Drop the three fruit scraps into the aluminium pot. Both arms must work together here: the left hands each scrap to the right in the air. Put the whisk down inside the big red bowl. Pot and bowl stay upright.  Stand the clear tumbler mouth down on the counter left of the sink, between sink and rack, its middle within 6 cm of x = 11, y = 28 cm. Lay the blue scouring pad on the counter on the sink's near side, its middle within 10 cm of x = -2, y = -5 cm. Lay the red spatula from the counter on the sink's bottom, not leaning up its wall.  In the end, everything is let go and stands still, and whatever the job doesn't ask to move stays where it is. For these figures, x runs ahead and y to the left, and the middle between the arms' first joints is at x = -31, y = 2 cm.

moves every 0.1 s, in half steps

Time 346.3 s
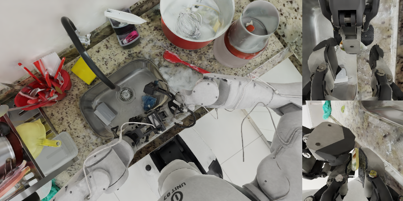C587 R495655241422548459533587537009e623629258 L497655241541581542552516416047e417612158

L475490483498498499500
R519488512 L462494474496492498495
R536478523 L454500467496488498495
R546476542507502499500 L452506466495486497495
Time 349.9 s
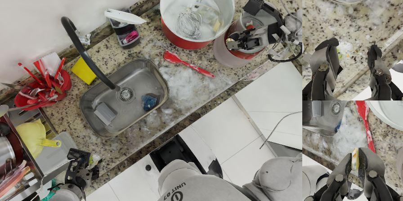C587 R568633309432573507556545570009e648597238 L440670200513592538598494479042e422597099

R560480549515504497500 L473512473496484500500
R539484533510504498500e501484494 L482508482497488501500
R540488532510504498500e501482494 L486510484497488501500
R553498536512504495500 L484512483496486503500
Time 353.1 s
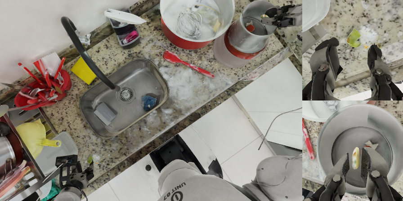C587 R605641336443575533565517574026e647595238 L428679193494594533599501515042e423595097

R498500499498500499523 L503546499
R500500500500500500506 L501550498499498497500
L502540496
L501528498
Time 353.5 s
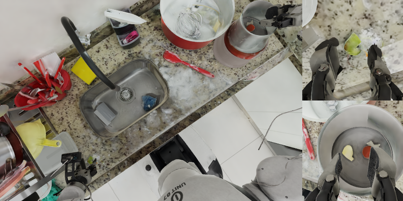C587 R605641336443575533565517574041e647595238 L428687193494594533599500516042e422598099

L500520500
L500516500
L500508500500500500495
L500504500500500500495
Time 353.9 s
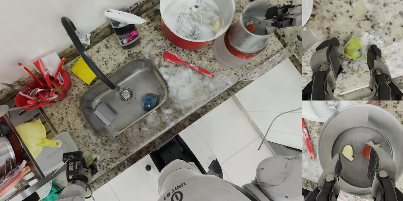C587 R605642336443575533565517574041e647595238 L428689193494594533599501516039e421599100

L501504498500500500495
L504504497500500500495
L504504497498500499495
L505504496498500499495
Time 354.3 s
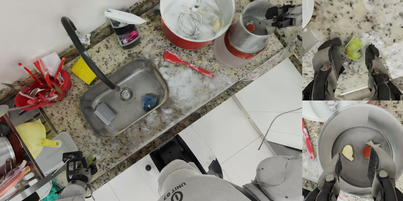C587 R605641336443575533565517574041e647595238 L428689193494594534599501516035e421599100

L502504496498500499495
L502504496499500497495
L502504496498498499495
L502504496498498499495
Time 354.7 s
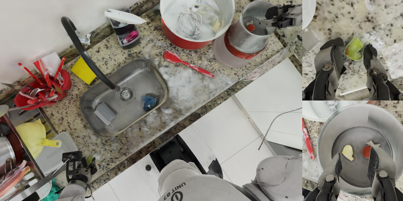C587 R605641336443575533565517574041e647595238 L428689193493594534599501516028e421599100

L505504496498500499495
L505504496499500497495
L505504496499500497495
L505504496498502499495
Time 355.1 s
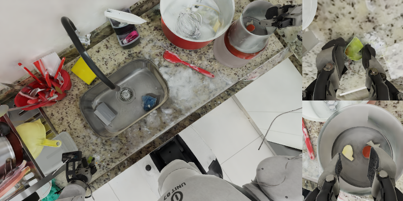C587 R605642336443575533565517574041e647595238 L428689193493594534599501516025e421599100

L505504496498502499495
L506504496498500499495
L506504496498500499508
L505490496
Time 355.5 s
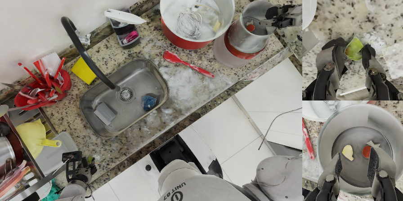C587 R605642336443575533565517574041e647595238 L428689193493594533599501516025e421599100

L505478496
L502472501
L497476505
L498480504
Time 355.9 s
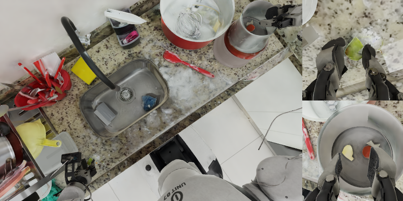C587 R605642336443575533565517574041e647595238 L429686192494595532599500516025e422597099

L498482504
L497480505
L498480504
L498480504
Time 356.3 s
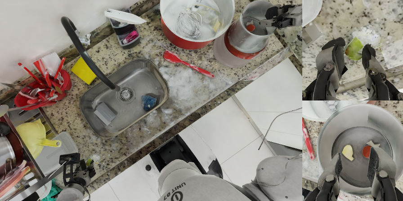C587 R605642336443575533565517574041e647595238 L429683192494595532599500516025e422597098

L500482504
L500486504
L498492504
L496494503
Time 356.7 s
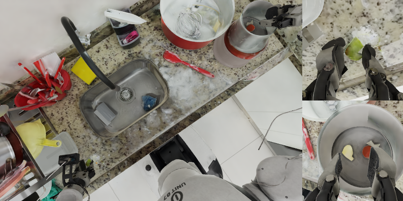C587 R605642336443575533565517574041e647595238 L429682192494595532599500516025e423596098

L499494502
L499494502
L498496504
L499498502
L499498502
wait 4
R482492486496500503496 L503494499504506497500
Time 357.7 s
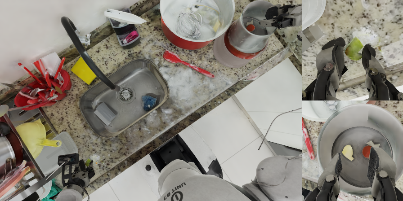C587 R605641336443575533565517574040e647595238 L429681193495594533599500515025e423596097

R465482476494498504500 L506490501505512496500
R453474465491498504500 L507488504506514496500
R446468461493498505500 L512486508506516496500
R446468461493496505500 L512488508506514496500
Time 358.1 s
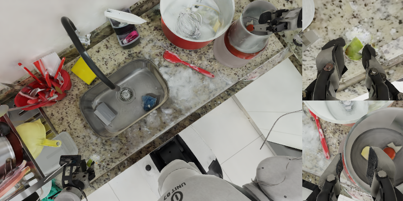C587 R596638328441576526564524573037e648592236 L431679194502593537600497504025e424595096

R444470460493496505500 L515488514506514496500
R442474459493496505500 L519488516506516496500
R441474457493496505500 L521486520508518497500
R463480472495498504500 L513490514505512498500
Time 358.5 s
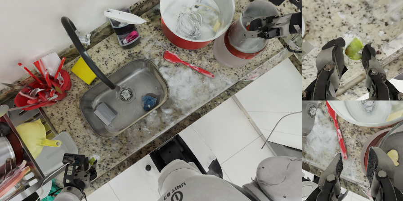C587 R586635321438576521561530573037e649591234 L435677196508591540600494494025e424595096

R463484472495498504500 L516490517505512498500
R452488462491498504500 L524488523508516497500
R440488454490494506500 L529486526508518497500
R461488471495496504500 L518492518505512498500
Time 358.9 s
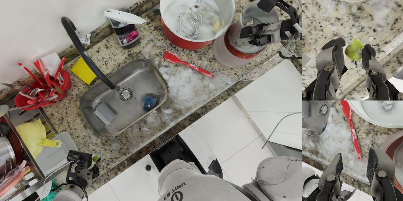C587 R576633313435575514559537572037e649590233 L440674200514589543598493482025e423596098

R461492471494498504500 L519490521505512498500
R450494461490498506500 L527488525507514499500
R441494452489494508500 L535486532510518498500
R462496469494496504500 L525490522507514499500
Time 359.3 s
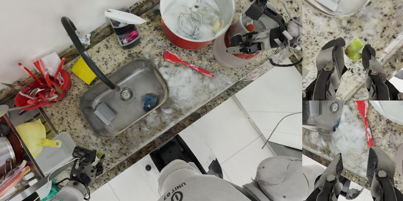C587 R567633305433574507556544570037e649590233 L445672205519587545596493472025e421598100

R462498469494496504500 L525490522507512499500
R451498459490496506500 L533486528508516497500
R441502449487496507500 L541484534510518498500
R460500468494496504500 L524490523507512499500
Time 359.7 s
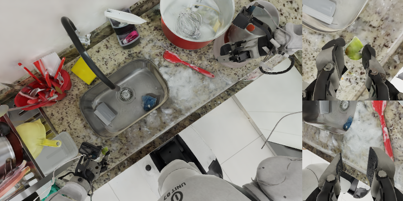C587 R559634297431572501553550568037e648591234 L451670210525584547592494462025e419600104

R463502467494496504500 L527490523507512499500
R454504458488496505500 L535486529509514500500
R442508446486494506500 L545482534510518498500
R462506465492496503500 L531488523507512499500
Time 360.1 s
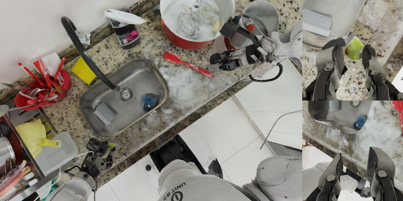C587 R550635289429570494550557565037e648593236 L458667215530582549588496453025e417603109

R465506464492496503500 L528488524507512499500
R456508455487498504500 L536486530509516500500
R446512443484496505500 L545484534512518499500
R465508464492496503500 L531488523507512499500
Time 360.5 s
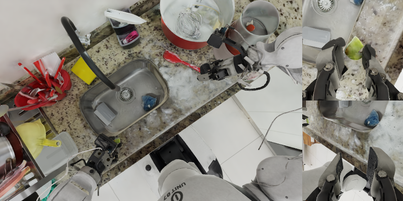C587 R542636281427568487548563562037e647596238 L465665220535579550583499444025e415606115

R465508464492496503500 L531488523507512499500
R456510455487496504500 L538486531509514500500
R449514442484494505500 L547484535510518498500e494534542
R467510463491496504500 L531488523507512499500e497526528
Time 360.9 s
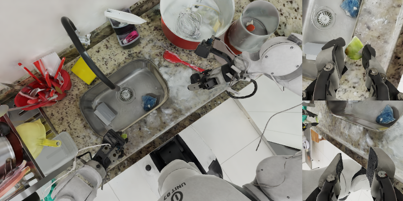C587 R534638272426564480544569558037e645600242 L473662226541576551577502436025e414610122

R467510463491496504500 L531490523507510499500
R457514453487498504500 L540488527509514500500
R450518441484496505500 L549484532510518498500
R466512460489496503500 L531490523507512499500
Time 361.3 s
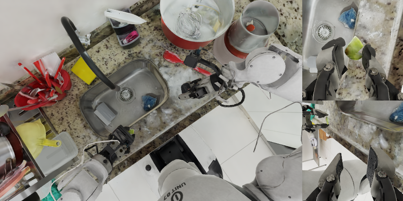C587 R526640264424560474541574553037e643604245 L480659231546573551571505429025e414614129

R467514463487496503500 L531490523507512499500
R457518456485496503500 L540486527509514500500
R449522442484496505500 L549484532509516500500
R465514462489498503500 L532490521507512499500
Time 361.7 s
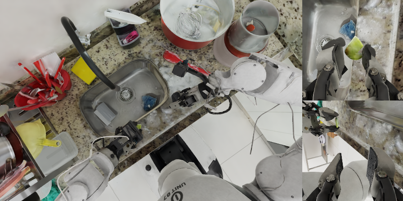C587 R518643256423556468538580547037e639611249 L488657236551570551564510423025e414617137

R469516468489496503500 L525494517504510500500
R465518471489498503500 L527494518504510500500
R466520469487498503500 L531492518507510499500
R473514475490498502500 L524494515504508500500
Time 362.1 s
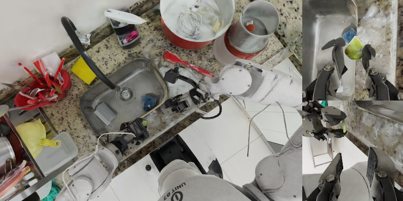C587 R512646251423552464536583543037e636617252 L492655239553568551559513420025e415618142

R477512479492498503500 L519496512503506499500
R480512486495500502500 L515496510503506499500e507514517
R485512490495500502500 L514498507e507514513
R488510492 L512498506502504501500
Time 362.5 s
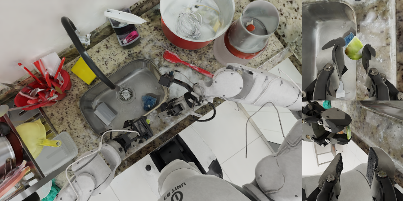C587 R508648247422549461534585540037e633621253 L496654241556567550556514418025e416620145

R489510495496500500500 L508498506
R488508494 L508498506503504499500
R488508494496500500500 L508498506
R489506495 L510498507503502499500
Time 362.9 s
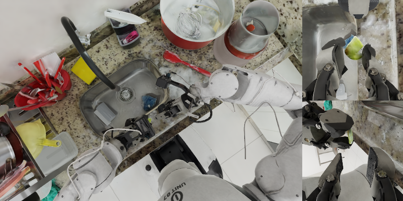C587 R506649246422548459533586538037e631624254 L497653243557566550554516417025e416620147

R495506497 L507500504
R498504499
hold
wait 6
R482508495
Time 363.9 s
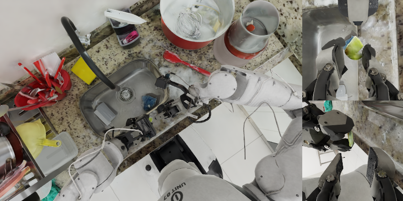C587 R505650245422548459534586538037e630625254 L498653243557565550554516417025e417621147

R468516493
R475508492
R479504494
R478504495
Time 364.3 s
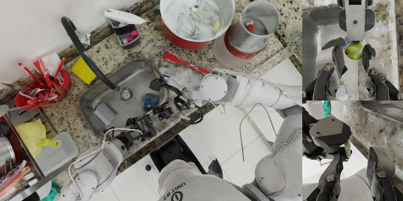C587 R500653243423548459534586537037e626629256 L498653243557565550554516417025e417621147

R479502494
R483498498
R486498497
R487500495
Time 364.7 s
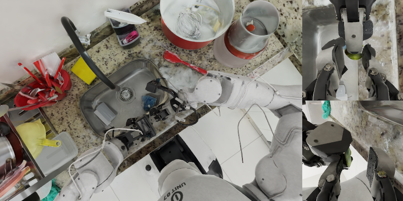C587 R497655242422548459534586537037e623632256 L498654243557565550554516417025e417621147

R487500495
R487498495
R487498495
R490496497
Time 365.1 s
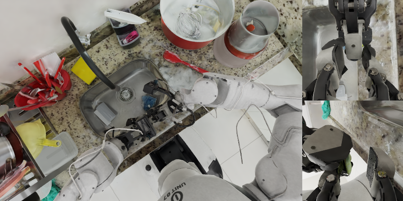C587 R495656241422548459534586537037e622634257 L498654243557565550554516417025e417621147

R496494500499500502494
R499492502501500503494
R499494502501500503488
R499494502502500501488
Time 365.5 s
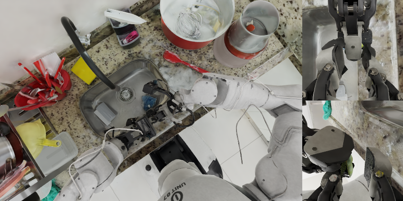C587 R494656241422547459533587537026e621634257 L498654243557565550554516417025e417621147

R499496502502500501488
R500496500502500501488
R499498502500500500489
R501498503500500500491
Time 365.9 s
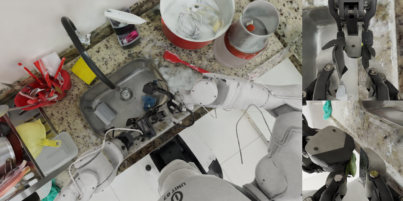C587 R494656241422547459533587537011e621634257 L498654243557565550554516417024e417621147

R502498501500500500493
R500498500500500500495
R498498499500500500495 L500500500500500500508
R498498499500500500495
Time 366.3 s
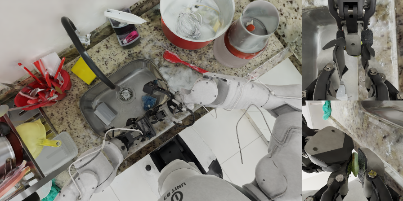C587 R495656241422548459534587537007e621634257 L498653243557565550554516417022e417621147

R500498500500500500495
R500498500500500500504
L500500500500500500508
hold
hold
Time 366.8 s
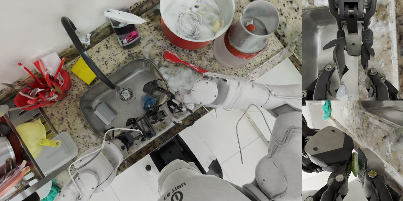C587 R495656241422548459534587537007e621634257 L498653243557565550554516417022e417621147

L500500500499502502514
L500500500499502502512
L500500500500500500507
hold
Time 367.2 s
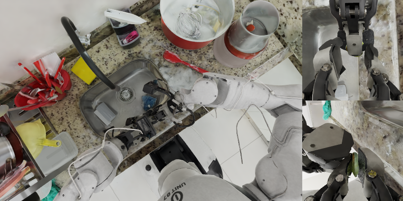C587 R495655241422548459534587537007e621634257 L498653243557566550553516417032e416620147

L481500488500498500540
L461496475500496500540
R519490512 L457512487501482503527
R536480523 L462530503503470504508
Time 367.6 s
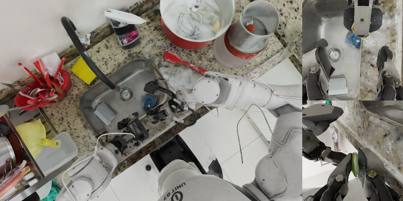C587 R497654242422547459533587537007e623632256 L490654242551566556561518423071e415620141

R546480542508502497500 L475536505501470503500
R551484551511502497500 L480536503501474503500
R549484554511502497500 L485532503501476503500
R547486558512504495500 L485532503499478502500
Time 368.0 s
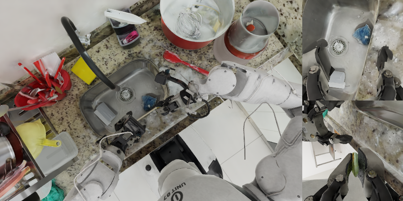C587 R505651250423551461535584541007e630625255 L486660244539565565573521435071e416622138

R547484558513506496500 L485530503499478502500
R550482559513506496500 L485530503501478503500
R534490542509504496500 L494520499499486502500
R533490541509504496500 L491522500499486502500
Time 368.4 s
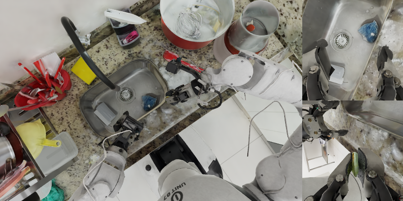C587 R515648260424557468539579547007e636617252 L482665245526566571582523448071e417625137

R541488548511502497500 L484524505502480501500
R550484561513504496500 L486530502500478500500
R533490541509504496500 L494520499499486502500
R535488541511504497500 L493520501499486502500e510522503
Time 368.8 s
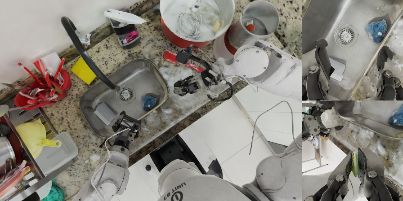C587 R522645269425561473542575552007e639612250 L479670246515565574588524460071e418628138

R544486545511504497500 L484524505500480500500e512526504
R552484560513506496500 L482528504500476500500
R535490541508504497500 L487520503500484500500
R536490539508504497500 L491522500498486499500
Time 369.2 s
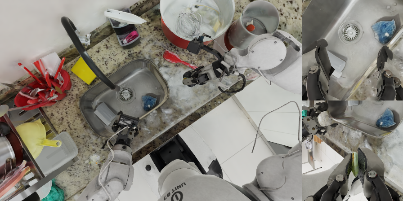C587 R531643277426564479544570556007e642607247 L475673247505565576593525473071e420632139

R547486544511502497500 L479524505499480502500
R554482557514506494500 L479530505499478502500
R535488541509504496500 L488522501498486499500
R537490537508504497500 L486524502498484499500
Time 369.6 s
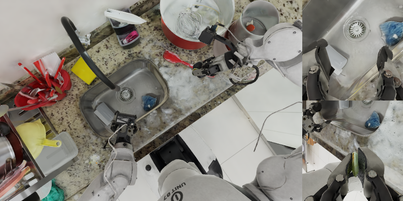C587 R539640285427567485547564560007e644603244 L471677248494564576596526486071e422635141

R547488544513504497500 L478526504497478501500
R558486554513506496500 L478532504497478501500
R537490537508504497500 L485520503500486500500
R538490535508504497500 L481524502498484499500e518526500
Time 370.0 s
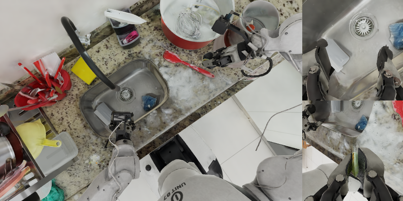C587 R547638293428569492550559564007e645600242 L466682249483565574597526499071e424638143

R551488542512504495500 L473528504498478499500e523532503
R560486553513506496500 L470534507496476498500
R538488535508504497500 L479522505498484499500
R541492534508504497500 L475522505498484499500
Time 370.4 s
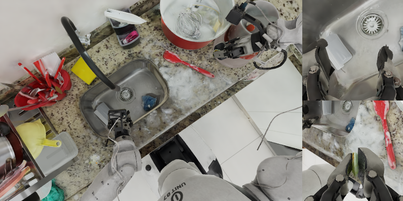C587 R556635301430571498552553567007e646598240 L461687250474566571596526512071e428643144

R551490542511504497500 L466530505496480498500e529534497
R562488550513508496500 L460536509495476497500e536542496
R542492533509504496500 L476528503496484495500
R544496533509504496500 L473526504497484496500
